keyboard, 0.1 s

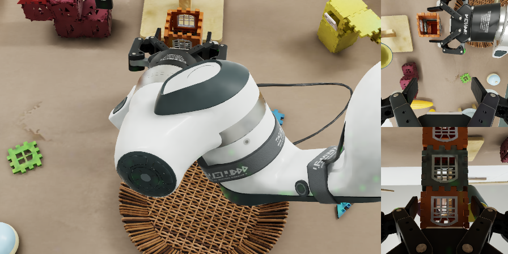R -11 698 576, 10 41 91, -99 0 11, 77. L -108 553 547, 0 100 0, -11 0 -99, 87. Camera 867, 0 86 51, 100 0 0

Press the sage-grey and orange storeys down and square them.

-
